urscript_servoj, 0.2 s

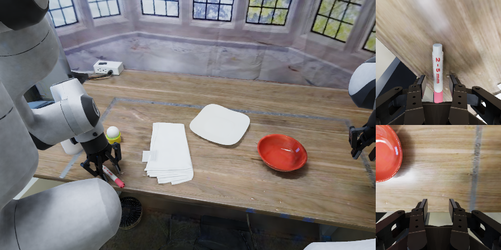R joints -2 -11 -19 -148 -7 138 -60, 403 -403 185, 0 -1 -100, 0 -100 1, 36. L joints 35 12 -15 -152 -15 146 -67, 336 341 24, -19 -28 -94, 83 -56 0, 38. Camera -120 -2 703, 73 13 -67, 17 -99 0
servoj([-0.0385, -0.1940, -0.3234, -2.5878, -0.1170, 2.4019, -1.0537]) # right
rq_move(147) # right
servoj([0.6154, 0.2133, -0.2557, -2.6474, -0.2645, 2.5541, -1.1671]) # left
rq_move(142) # left

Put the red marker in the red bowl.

servoj([-0.0405, -0.2171, -0.3266, -2.5951, -0.0956, 2.3861, -1.0791]) # right
rq_move(148) # right
